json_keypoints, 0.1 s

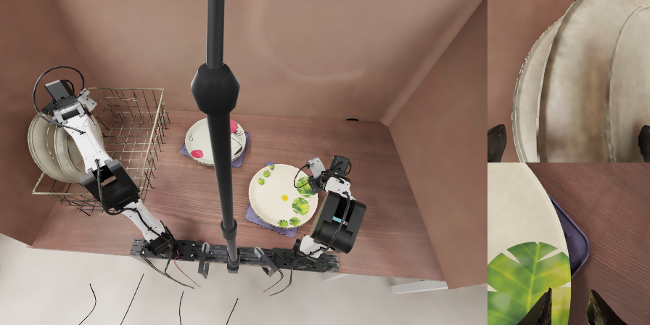R 330 -322 75, 53 11 -84, 46 -87 18, 21. L 348 635 338, 34 74 -58, -12 -57 -81, 89. Camera -180 -30 964, 54 2 -84, 8 -100 2
{"right": {"points": [266.4, -334.3, 176.4, 320.4, -303.9, 71.6, 339.4, -339.3, 79.1]}, "left": {"points": [307.1, 545.9, 406.6, 341.4, 603.9, 293.3, 354.1, 666.5, 381.8]}}

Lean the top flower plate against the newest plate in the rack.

{"right": {"points": [266.5, -334.5, 176.3, 320.6, -304.4, 71.6, 339.3, -339.2, 79.0]}, "left": {"points": [295.8, 556.9, 408.7, 332.7, 623.9, 301.2, 350.8, 676.2, 395.8]}}
